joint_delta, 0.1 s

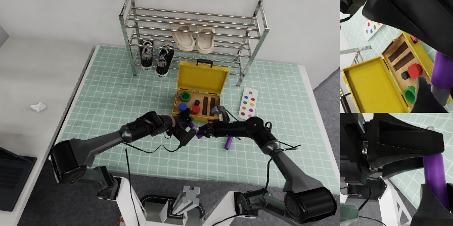R joints 19 76 -49 64 57 -40, 219 -53 214, 10 83 -55, 49 -53 -70, 21. L joints -51 79 -61 3 28 84, 252 -13 216, 47 -55 -69, -45 51 -73, 32. Camera -117 40 910, 50 3 -87, 11 -99 3

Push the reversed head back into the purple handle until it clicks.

R500500500499500500479 L501483498513523493501
